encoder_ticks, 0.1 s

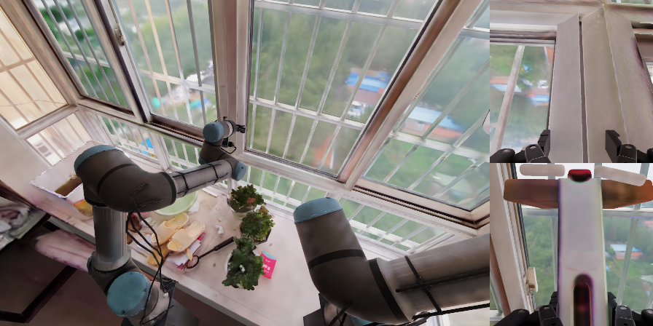R joints 10 -119 77 -96 -38 -216, 388 -592 1210, 86 -31 -41, -34 -94 1, 51. L joints 55 -66 95 -177 -75 -9, 761 98 762, 83 -25 -50, 29 96 0, 64. Camera -112 27 1431, 67 2 -74, 6 -100 3
2159,696,2925,957,1621,-410,51,2675,1292,3133,31,1200,1941,64

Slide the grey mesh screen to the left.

2153,699,2921,963,1626,-417,11,2681,1289,3136,29,1196,1944,63
